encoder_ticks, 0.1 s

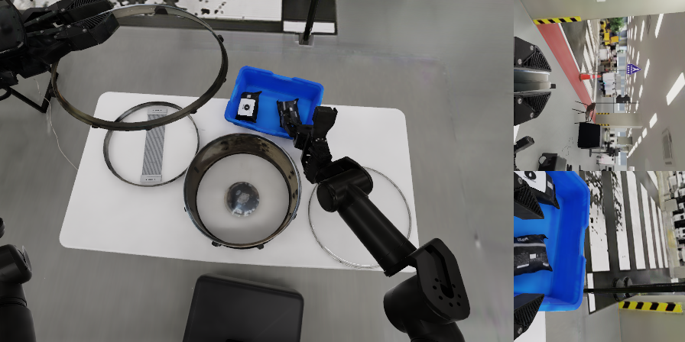R joints -66 -21 83 -60 -87 3 -26, 738 -54 145, 87 21 -45, 18 -98 -12, 84. L joints -53 49 -1 -87 45 43 -61, 598 303 558, 59 -81 -2, -81 -59 -3, 24. Camera 304 7 861, 28 5 -96, 19 -98 0
1294,1807,2992,1366,1056,2078,1754,84,1446,2611,2033,1064,2559,2541,1359,24

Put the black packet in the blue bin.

1292,1803,2989,1357,1053,2080,1752,84,1446,2611,2033,1064,2559,2541,1359,0
